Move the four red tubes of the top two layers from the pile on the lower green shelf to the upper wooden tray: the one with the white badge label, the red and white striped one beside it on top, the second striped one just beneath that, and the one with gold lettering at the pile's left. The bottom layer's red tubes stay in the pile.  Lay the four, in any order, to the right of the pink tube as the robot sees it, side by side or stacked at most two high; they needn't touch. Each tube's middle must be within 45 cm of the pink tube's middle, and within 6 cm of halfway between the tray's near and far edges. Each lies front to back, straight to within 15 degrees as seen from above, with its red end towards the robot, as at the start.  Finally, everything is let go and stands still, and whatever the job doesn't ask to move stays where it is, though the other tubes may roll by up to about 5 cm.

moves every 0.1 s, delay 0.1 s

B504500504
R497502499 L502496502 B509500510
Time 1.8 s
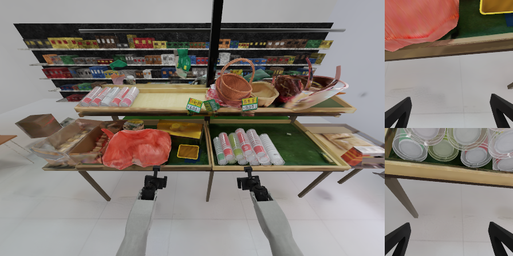C536 R592691364507562578599487502089e584660213 L443690363493562578599513499089e453660212 E500536

R497502498 L502496502 B513500516
R497502499 L501497502 B517500518
R499501499 L501497502 B518500519
L502496502 B519500519
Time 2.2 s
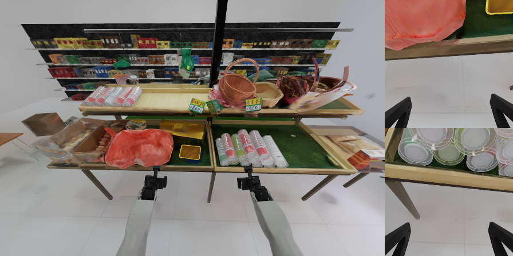C536 R588684364507562578599487502089e580653213 L439682364493562578599513499089e449653213 E500536

L502497502 B519500518
L501498501 B519500518
B519501518
B519501519
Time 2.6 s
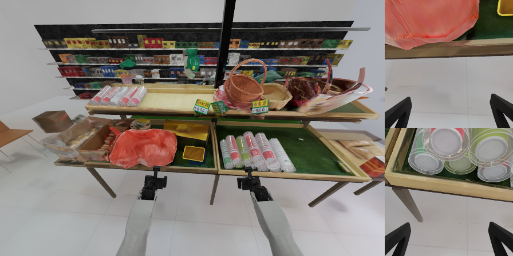C536 R590687362507562578599487502089e583655211 L441685361493562578599513499089e451655210 E500536

B519501519
B518501519
B518501518
B518501518
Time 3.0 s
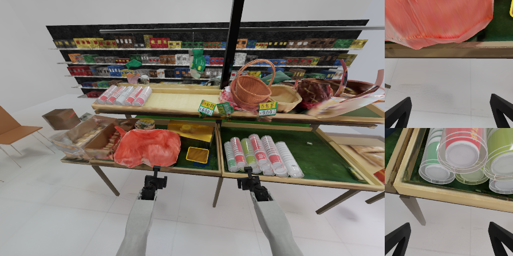C536 R590688365507562578599487502089e582656214 L441686365493562578599513499089e450656214 E500536

B519502518
B519502518
B519502519
B519501519
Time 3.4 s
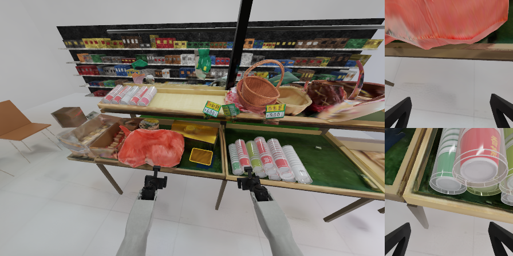C536 R591687362506562578599487502089e584655211 L442685360492562578599513500089e453655210 E500536

B519501519
B519501518
B514501513
B510501507
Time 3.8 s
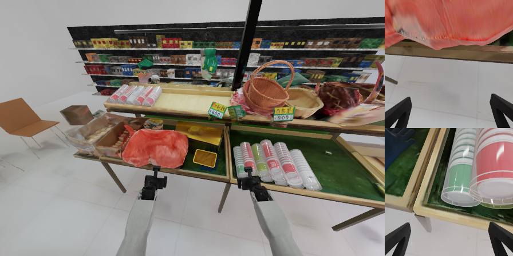C536 R589690364507562578599487502089e581659213 L439688364493562578599513499089e449659213 E500536

B505501503
hold
hold
hold
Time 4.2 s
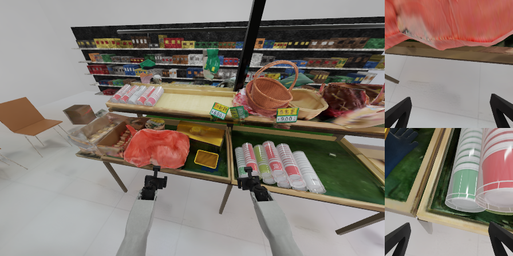C536 R589690363507562578599487501089e581659213 L440688364493562578599513499089e449659212 E500536

R509488498499501501500 L500500489
R518477497498501502500 L500500478
R517477498 L500502478
R521477498500502501500 L499507479
R521476496498502503500 L499504481
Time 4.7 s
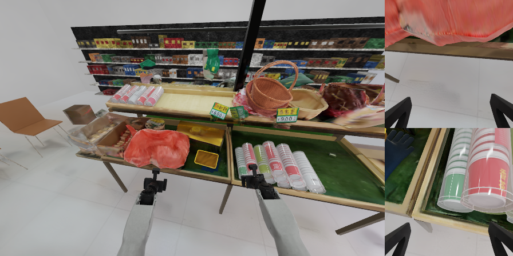C536 R595683362507563577599489500089e583658213 L441688358493562578599513498089e449659207 E500536

R522471496498502503500 L500499480
R516478499 L499499486
R519479500500502501500 L500503484
R521476498499502503500 L500502482
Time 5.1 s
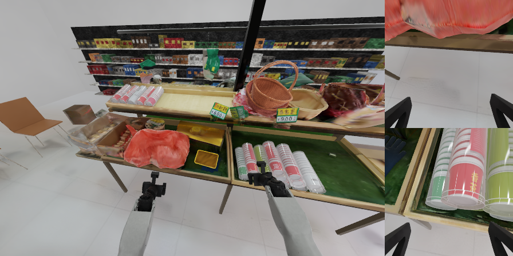C536 R602675361507566575600492498089e588658213 L441688352493562578599513498089e449658201 E500536

R527471498498502503500 L499501479
R520477500e561484499 L500502484
R526478499498502500500e579475499 L500502485
R535475497497503500500e584468499 L500501483
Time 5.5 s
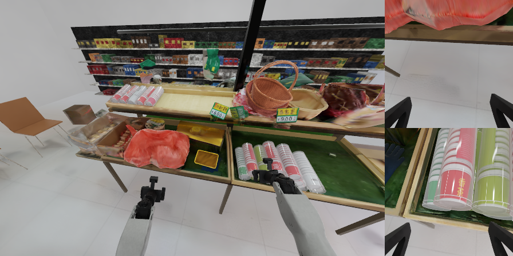C536 R608667361505567574600497496089e601654215 L441689344494563578599513498089e449657193 E500536

R541471496497503501500e587461501 L499499480
R534476496497503500500e573465500 L499501485
R538477496496503500500e564466501 L500504483
R542478496496504501500e558465502 L500502482
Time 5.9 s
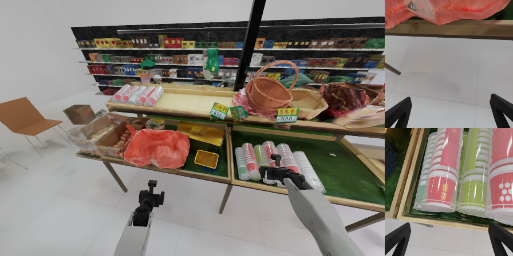C536 R617661360506569572600500493089e620646215 L441689338494563578599513498089e449656187 E500536

R547478496496505500500e552466502 L499499480
R535484498498503499500e539472501 L499501485
R533490500498503499500 L500503484
R533496501497504500500 L500501483
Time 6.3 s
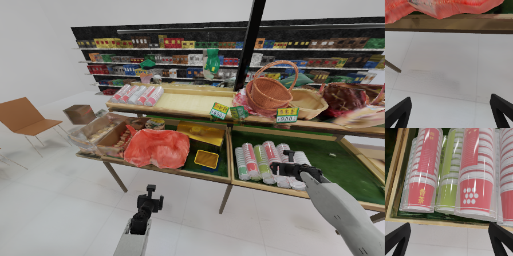C536 R631653360509571570599499488089e635636216 L440689333493563578599513498089e449654182 E500536

R536500501496505501500e523479505 L500499480
R526498502497503500500e527475504 L500502484
R532492508498503499500 L500504483
R537492514498504499500 L500501483
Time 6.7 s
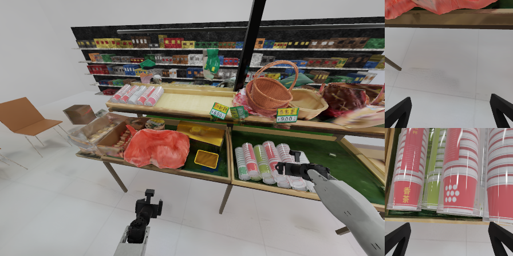C536 R640655359510575566599501484089e642631217 L441689327494563578599513498089e449652176 E500536

R538494517498505500500e520477519 L500498480
R524496511499503500500e523475512 L499501485
R527494513498503499500 L500504483
R533492517499504499500 L500501484
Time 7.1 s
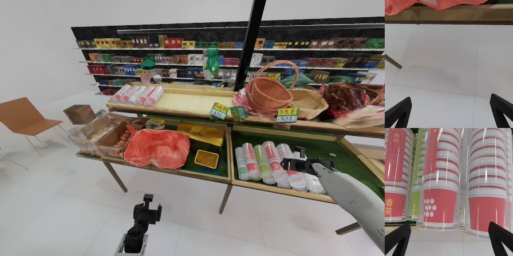C536 R650654364512576563598501480089e648623223 L441688321494562578599513498089e449650170 E500536

R532493519499505500500e515478521 L500499483
R523496515499503500500e518474516 L500501484
R516494508 L500503490
R520490509500503498500 L499501491
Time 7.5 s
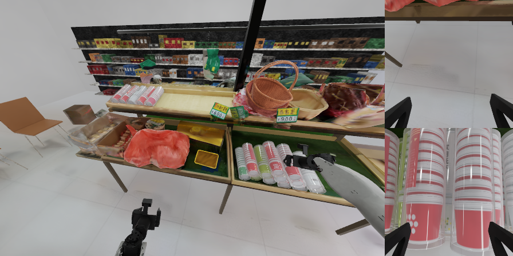C536 R660654370515578560597501475089e654616229 L441689315494563578599513498089e450647165 E500536

R514495509e512481509 L499499491
R511498508500502500500e514477509 L500499490
R513496505 L500501490
R518491506500503498500 L500502491
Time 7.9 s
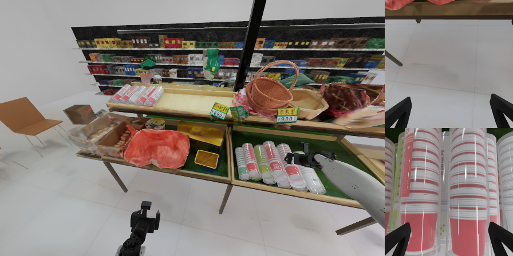C536 R664654372516579559596501473089e657610232 L441688312494562578599513498089e450646162 E500536

R511493508e509483508 L500500494
R507497506e511480507 L500500494
R509496504 L499500494e496496494
R515489506 L499501494e496496494
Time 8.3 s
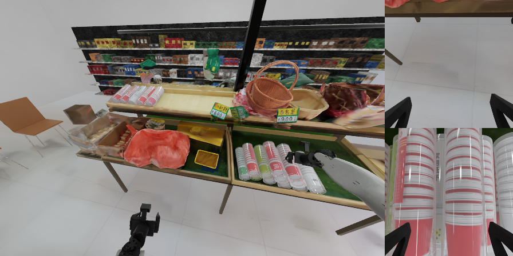C536 R665654374516579559596501473089e659606234 L441688310494562578599513498089e450645160 E500536

R507494504 L499500496
R501498502e504492502 L499500499
Re504492502
R501498500
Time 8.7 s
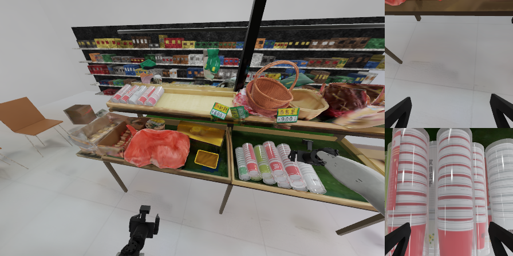C536 R667654374517579559596500472089e660604234 L441688309494562578599512498089e449644159 E500536

R505494502
R503495502
hold
hold
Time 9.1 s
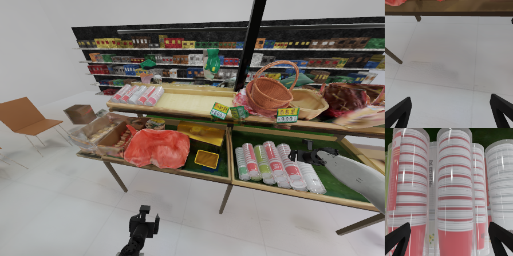C536 R668652375518578560596500472089e660603235 L441688309494562578599512498089e449644159 E500536

hold
R504510502496501501500
R507521504492501502500
R510528509491502503500
R506532513492501504500e489503529
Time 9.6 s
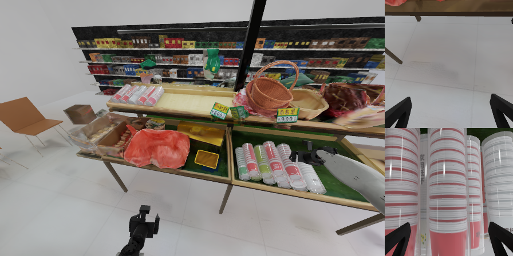C536 R672657375518583553595498470089e659604238 L441688309494562578599512498089e449644159 E500536

R503522511495501503500e496495522
R505520514498501502500
R512519518
R510514514501501500500
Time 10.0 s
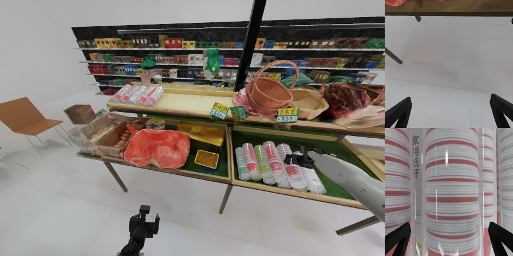C536 R673669379515587547595500470089e656605246 L441688309494562578599512498089e449644159 E500536

R500519511e493500517
R499523512e492500519
R504519513
R504508514
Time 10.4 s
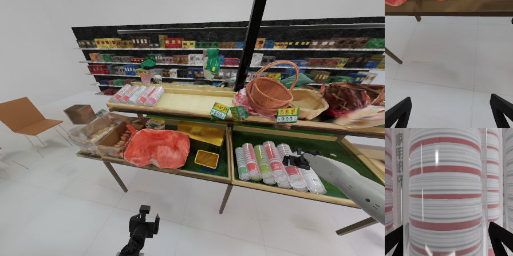C536 R675679384515587546595500470089e652606253 L441688309494562578599512498089e449644159 E500536

R500503509501500500492
R499502503500500500492
R499502500499500500484
R501502499499501499484
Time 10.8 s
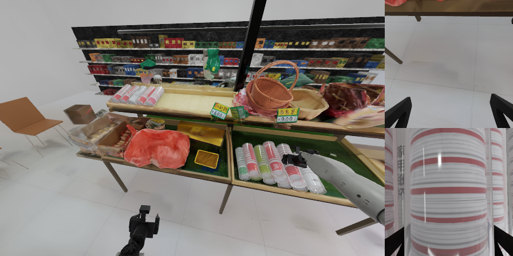C536 R675678386514587548595501470080e650607256 L441688309494562578599512498089e449644159 E500536

R502501499499501499484
R502501499500501499484
R502501499500500499484
R501502499499500500492
